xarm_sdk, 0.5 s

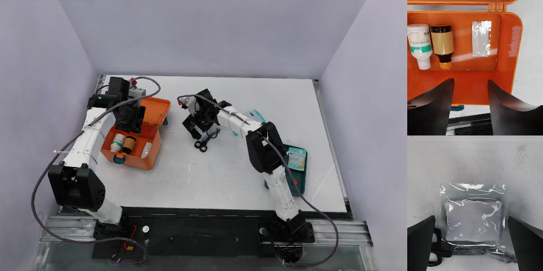R 436 28 31, 31 46 -83, 83 -56 0, 86. L 328 271 186, 40 -8 -91, -20 -98 -1, 39. Camera -165 0 978, 51 1 -86, 2 -100 0
right.set_servo_cartesian([436.5, 28.1, 30.5, -179.9, -33.7, 56.1])
right.set_gripper_position(843)
left.set_servo_cartesian([328.2, 270.7, 186.3, -179.7, -24.1, -11.9])
left.set_gripper_position(389)

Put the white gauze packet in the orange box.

right.set_servo_cartesian([435.5, 28.0, 17.6, -179.5, -33.6, 55.0])
right.set_gripper_position(850)
left.set_servo_cartesian([328.4, 270.6, 186.5, -179.7, -24.1, -11.7])
left.set_gripper_position(391)
